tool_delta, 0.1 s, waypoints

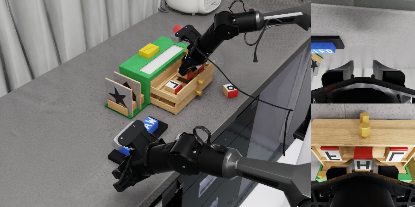R 98 705 1045, -41 86 31, -58 1 -81, 33. L -75 689 611, -61 67 43, -57 0 -82, 40. Camera 806, 0 63 78, 100 0 0

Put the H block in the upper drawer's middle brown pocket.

R505503509499501501467 L500500500499501499502
